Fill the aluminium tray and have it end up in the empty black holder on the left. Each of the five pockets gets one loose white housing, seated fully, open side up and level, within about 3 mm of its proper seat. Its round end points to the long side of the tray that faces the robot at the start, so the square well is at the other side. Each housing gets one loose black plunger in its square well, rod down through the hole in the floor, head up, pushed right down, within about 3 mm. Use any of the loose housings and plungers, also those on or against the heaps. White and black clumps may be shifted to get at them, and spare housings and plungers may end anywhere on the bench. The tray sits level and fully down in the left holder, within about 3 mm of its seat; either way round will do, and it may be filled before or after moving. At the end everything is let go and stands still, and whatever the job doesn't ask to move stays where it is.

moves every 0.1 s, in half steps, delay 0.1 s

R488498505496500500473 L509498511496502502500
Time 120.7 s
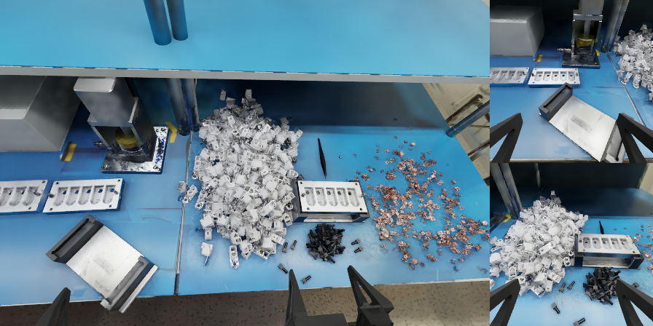C559 R539602258494533594600500506099e557617144 L428603251497534594600497504099e422617135

R477500511490498497473 L511498521494502504500
R448500523484494499460 L529494542492508505460
R428508529478492499460 L542500557485512507460
R438512526484494499463 L535502548488508505468
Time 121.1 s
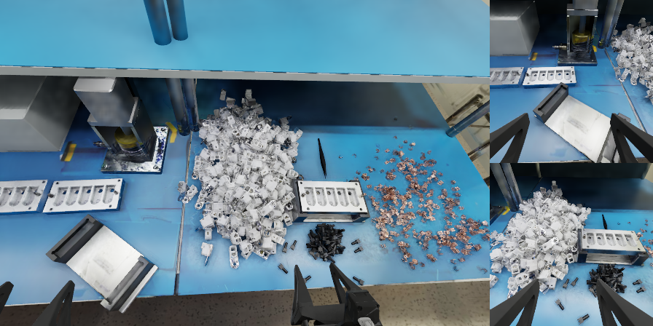C559 R533603261494544590600499507038e554617150 L433602256501541591600501499064e422617142

R442526524484494499482 L533506548488508503463
R442542524476494498500 L539516551486510505474
R438538526478492499500 L539514553488510505488
R438536526480492499500e485492551 L541516553486512503500
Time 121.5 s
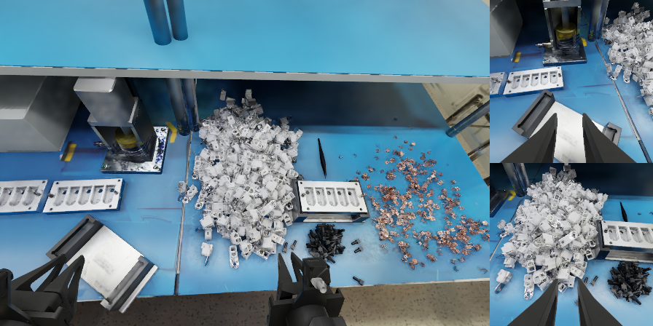C559 R522607266491555583599499511020e548617159 L440603265506548587600503492025e423616155

R438548524474494498500e489490551 L542522555484512505500
R444546522478492497500 L539520551486510503500
R451542521484492497500 L545520551488512503500
R451548513484494499500 L545526553486514503500
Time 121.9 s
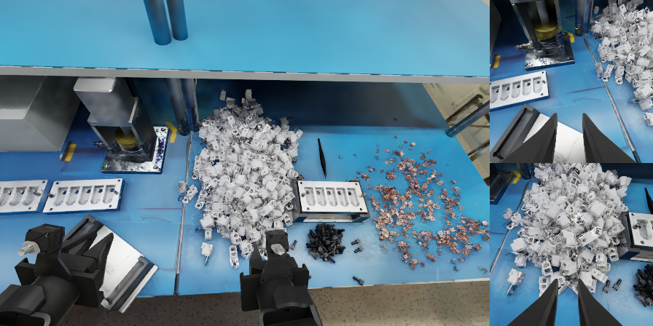C559 R514614270489565575599500514020e545616168 L448607274511556582598506483025e424613166

R457546511486496499500 L539524549486512503500
R466540504490496499500e503494516 L539522549486512503500e498472562
R472536498496496498500e513496509 L545528551484516503500e498466566
R478532497498494496500 L535524548486514505500
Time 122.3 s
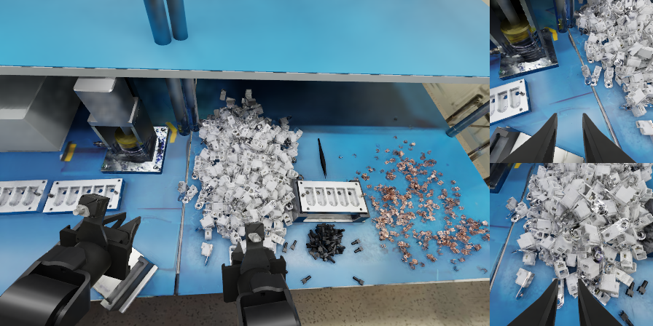C559 R505620271487569571599502516020e542615170 L458610284519564575596505471025e425608177

R498530496496500496500 L529526550486512503500
R502528494 L541532551486516501500
R498524494e520498503 L541528547486514501500
R499522492e524498504 L541528545486512501500
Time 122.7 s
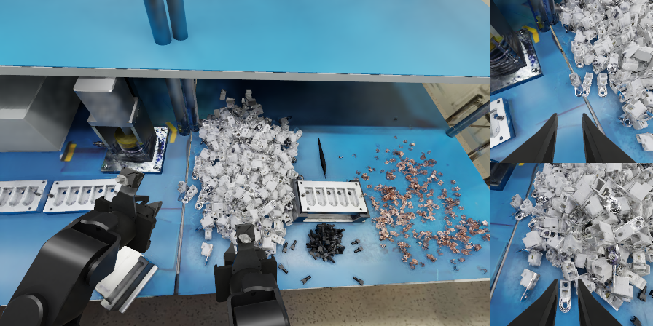C559 R504622271488569571599503514020e543615171 L464615293524570567592504462025e425601189

R500518494496496494500 L543530549486514501500
R506514496 L539530543486514501500e506446563
R504512498 L534528538488512501500e506448557
R504512498 L522532534492510505500
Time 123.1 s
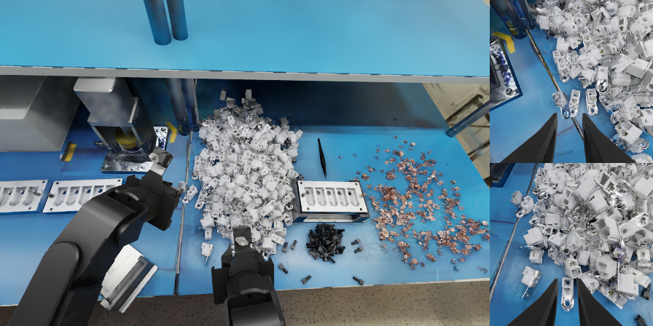C559 R504623271488570571599502515020e545614171 L472618301531574560588502452025e428592200

R506514498e522496505 L518534529490506501500
R504510498e524496508 L521524519492504501500
R504504500 L515522513494502502500
R498496504 L511520511
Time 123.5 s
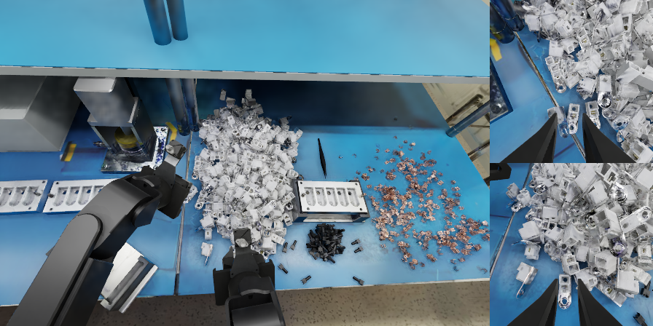C559 R505625270489571570599500516020e547614172 L475622306533576557587500450025e429586206

R498496502 L507520509
L507516509
L509514509e501476518
L508506507e499480516
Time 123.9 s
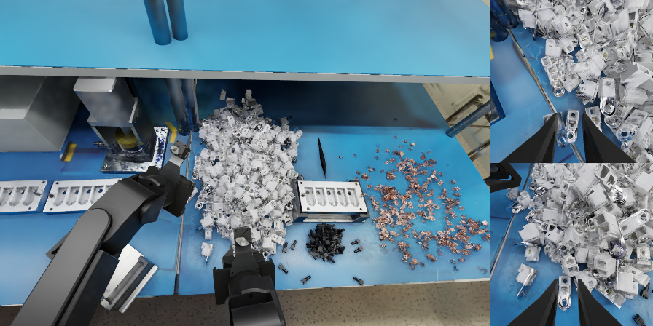C559 R505625270489571570599500516020e547614172 L478626308534576556586498450025e431583209

L496510504
Re516496507 L494512506
Re516496507 L492512505
R504500502 L492504505
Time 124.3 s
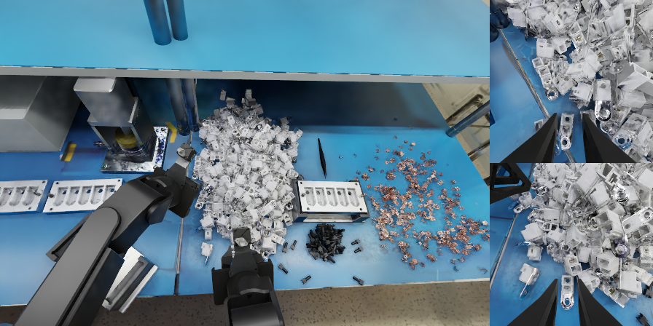C559 R505625270488571570599501516020e548614173 L478628308534576555586499449025e431581210

L494498506
L496496506
L496496506
L496496506
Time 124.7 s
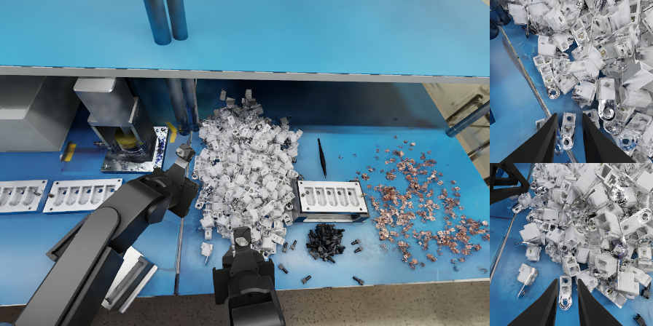C559 R505625270488571570599501516020e549613173 L477628308533577555586500449025e431581210

L498498504
hold
hold
hold
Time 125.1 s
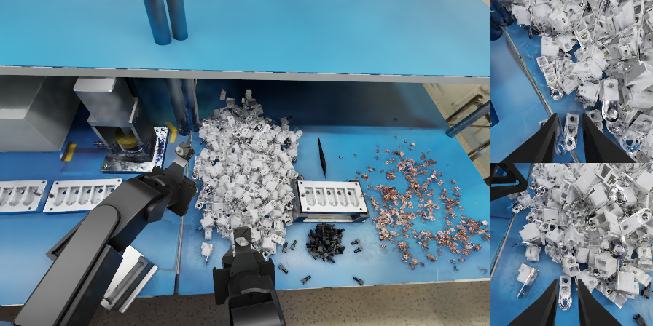C559 R505625270489571570599501516020e549613173 L477628308533577555586500449025e431580211

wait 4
R500502500 L502502500
R500504498 L502504500
R500510496 L500510502500502500492
R498516494 L498512504500502500492
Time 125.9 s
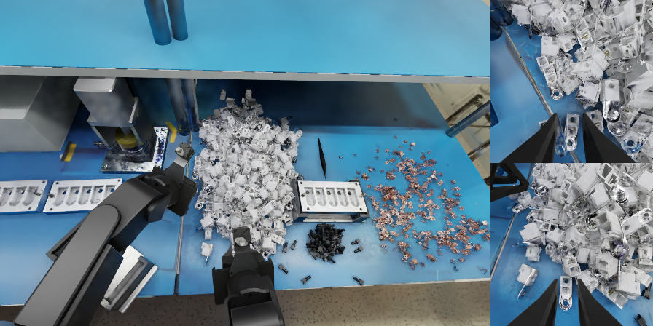C559 R504625271488570570599500516020e549613173 L477629309533576556586500449024e431580211

R499522490 L496512502498500500493
R497526488498502500500 L498510500
R497524486 L500508498
R493526484 L502502500
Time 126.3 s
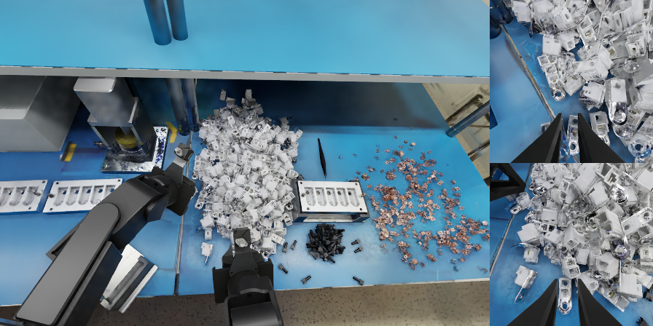C559 R505627271489570571599500515020e549614173 L476631309533576555586499449016e431579212

R493526485
R493528485e505502492
R495528484e504502494
R495526484
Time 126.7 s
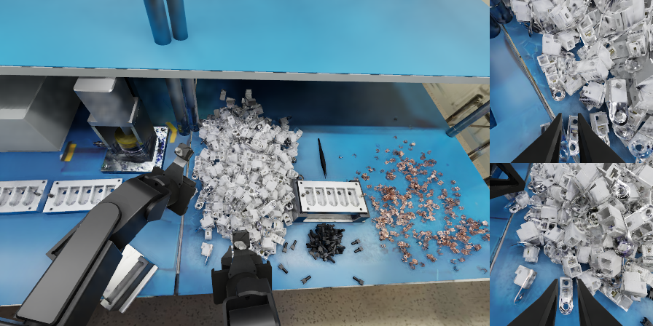C559 R503628270489569571599500515020e549614172 L477630309533576555586499449016e431579212

R503516490
R503514490
R503512492
R503512492
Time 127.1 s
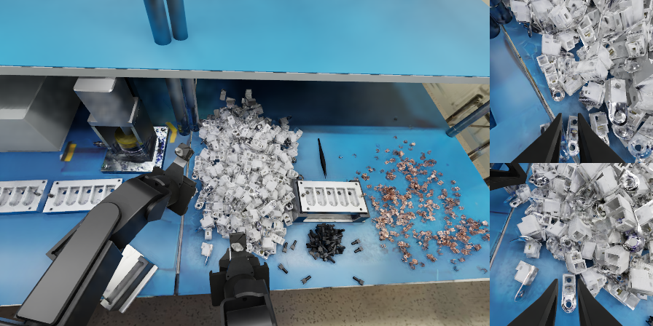C559 R503629270489570571599500515020e549614172 L477630309533576555586499449016e431579212

R503512490
R503512490
R503508492
hold
hold
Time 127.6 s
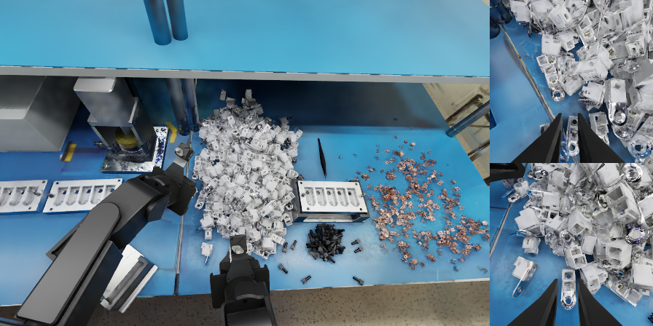C559 R504630269489570570599500515020e549614171 L477630309533576555586499449016e431579212

hold
R500500500 L500502500
hold
R500502500 L500502500500502500500
R500504500 L500500502500504500500
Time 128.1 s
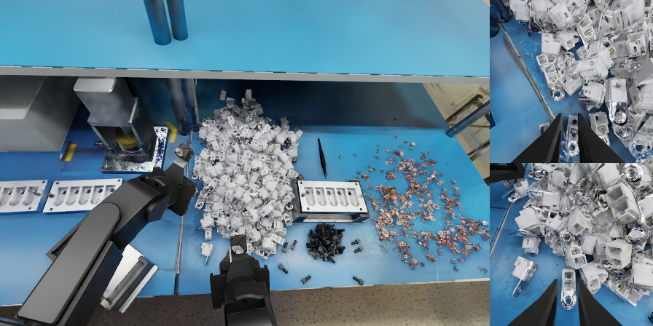C559 R504631269489570570599500515020e549614171 L477631309534576555586499448016e432578212

R500508498 L498500504
R500512498 L498502504
R500516498
R500518500 L500504498
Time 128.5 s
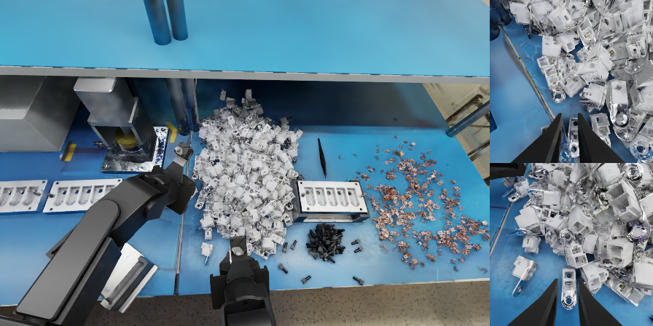C559 R504631269489570571599500515020e549614171 L477631310534576555585499448016e432577213

R500518500
R500520500
R498516498
R496512498e506498504
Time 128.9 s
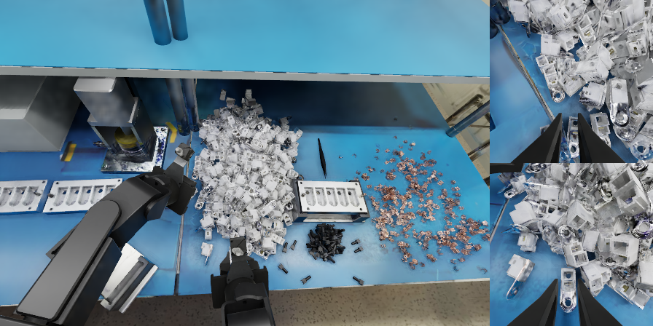C559 R504634269489570571599500515020e549614170 L477631310534576555585499448016e432577213

R496506500e506498506
R496504502 Le496492506
R500500504500500500488 Le496492506
R498498504500500500488 L492500501
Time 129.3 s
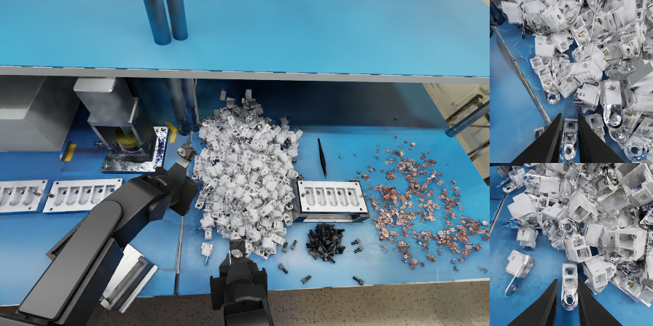C559 R503635268489571570599501515013e550614170 L479631309535577554584500446016e432577213

R498498504 L492500501
L494500502
L494500502
R502498502500500500504 L494500502
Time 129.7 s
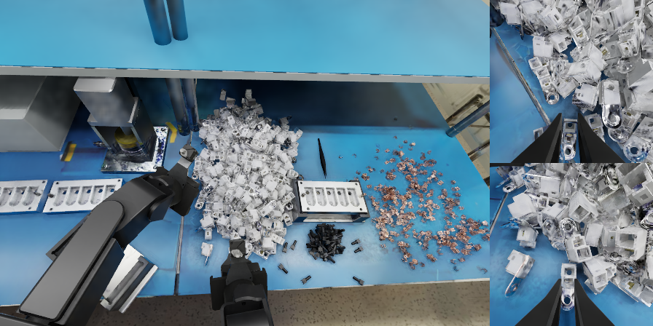C559 R503635268489571570599501515013e550614170 L478631309535577554584500446016e432576214

R504496502
R504496500
R506492498
R506492498
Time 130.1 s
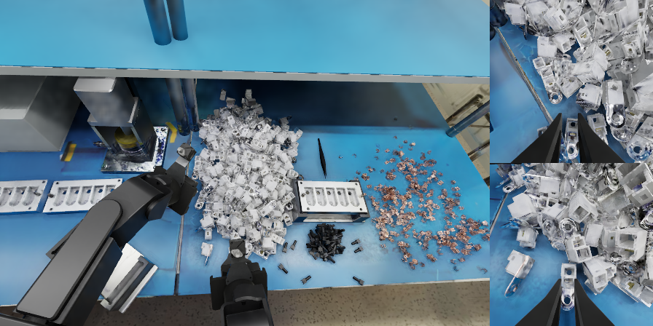C559 R503635268489571570599501515013e550614170 L478631310535576554585499447016e431576214

R506492496
R506486496
R506480498
R504464500
R504452500
